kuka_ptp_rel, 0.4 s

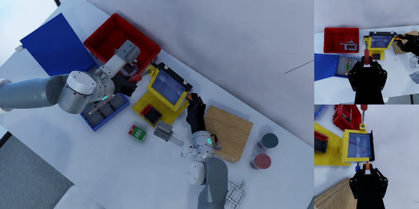R joints 84 34 -104 -66 17 -9 1, 681 -66 158, 72 61 -34, 45 -4 89, 17. L joints -90 31 79 -86 -139 39 72, 589 111 222, 56 -4 -83, -8 -100 0, 20. Camera 383 -143 1030, 23 17 -96, 60 -80 0

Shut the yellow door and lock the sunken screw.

R: PTP_REL {A1 -0.15, A2 -0.12, A3 0.00, A4 0.43, A5 -0.05, A6 -0.28, A7 -0.03}
R: GRIP(29.9)
L: PTP_REL {A1 -0.03, A2 -0.03, A3 0.05, A4 0.06, A5 0.03, A6 -0.07, A7 -0.06}
L: GRIP(0.0)
